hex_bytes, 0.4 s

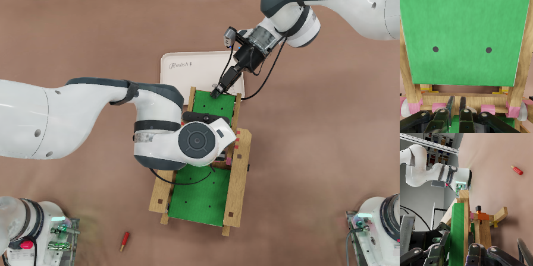R 28 826 426, -67 32 -67, 7 93 37, 26. L -9 900 264, 3 98 20, 99 0 -17, 8. Camera 1034, -2 94 35, 100 2 0

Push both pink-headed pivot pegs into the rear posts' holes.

80C8307EC82880C7FDFEF7FE7FE8057FD7FE804E6C
